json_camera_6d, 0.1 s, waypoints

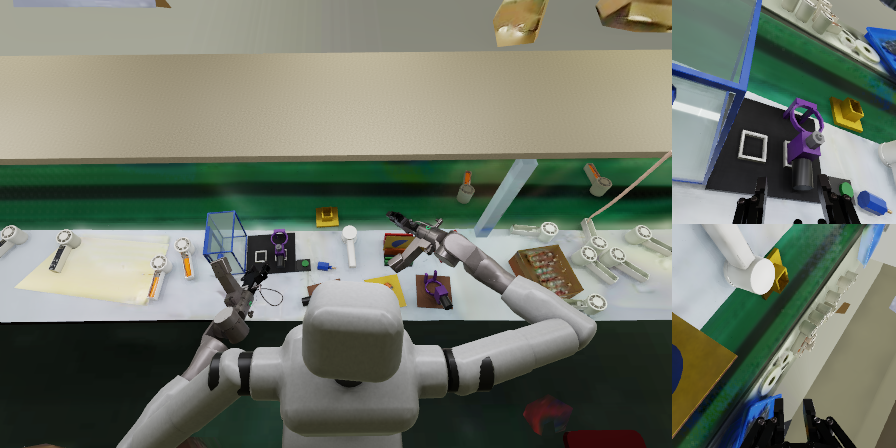R 180 -23 1218, -52 -34 78, -56 -56 -62, 18. L -251 142 1237, 15 -52 84, 87 -33 -36, 48. Camera 1234, 0 -52 -85
{"right": {"position": [0.180, -0.023, 1.218], "rotation": [-0.646, 0.757, -0.098, -0.557, -0.555, -0.618], "gripper": 0.018}, "left": {"position": [-0.251, 0.142, 1.237], "rotation": [-0.462, -0.787, -0.408, 0.874, -0.327, -0.360], "gripper": 0.048}}

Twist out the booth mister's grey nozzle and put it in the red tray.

{"right": {"position": [0.180, -0.022, 1.218], "rotation": [-0.649, 0.756, -0.092, -0.557, -0.553, -0.619], "gripper": 0.018}, "left": {"position": [-0.208, 0.138, 1.264], "rotation": [-0.181, -0.861, -0.476, 0.984, -0.159, -0.085], "gripper": 0.048}}
